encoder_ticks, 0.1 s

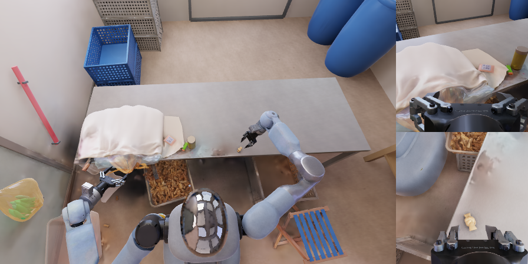R joints 29 33 -71 71 22 11 -79, 495 -319 73, -12 32 -94, 93 37 0, 48. L joints 128 -51 -110 -123 -52 35 51, 307 445 242, 76 -32 -56, -40 -92 -1, 103. Camera 9 14 1273, 45 -2 -89, -4 -100 0
2382,2427,1240,2861,2293,2173,1144,48,3508,1471,794,652,1455,2444,2629,103

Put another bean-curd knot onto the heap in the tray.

2337,2471,1224,2829,2261,2268,1177,49,3508,1471,794,652,1455,2444,2629,103
